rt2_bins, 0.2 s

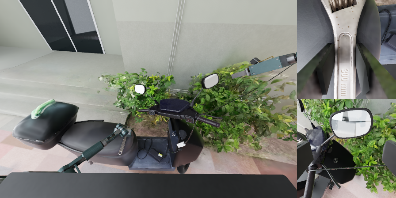R 566 -491 1366, 58 32 -75, 42 -90 -5, 80. L 518 221 712, 19 1 -98, -9 -100 -3, 23. Base. Camera 108 -1 1624, 72 0 -70, 1 -100 1

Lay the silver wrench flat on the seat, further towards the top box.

0 128 128 128 128 128 128 0 126 129 137 128 130 128 255 128 128 128
